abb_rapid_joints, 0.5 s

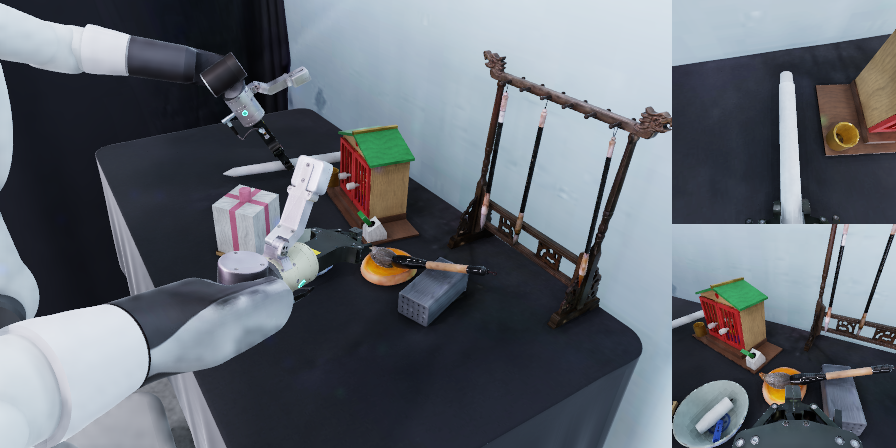R joints 22 62 -54 -101 57 -9 -8, 519 -197 150, 86 47 -21, 48 -88 1, 0. L joints -56 42 65 -65 -85 47 18, 598 292 43, 50 -8 -86, -12 -99 3, 23. Camera 178 -813 621, 38 75 -54, 90 -45 0
T_ROB_R: MoveAbsJ [22.4,62.4,-54.3,-101.2,57.3,-9.4,-7.7], vmax, fine, tool0;
T_ROB_R: g_MoveTo 0.0;
T_ROB_L: MoveAbsJ [-55.8,41.8,65.3,-64.9,-85.3,47.1,18.4], vmax, fine, tool0;
T_ROB_L: g_MoveTo 23.0;

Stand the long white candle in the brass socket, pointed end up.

T_ROB_L: MoveAbsJ [-61.0,51.4,66.4,-82.7,-80.3,54.3,20.5], vmax, fine, tool0;
T_ROB_L: g_MoveTo 11.7;
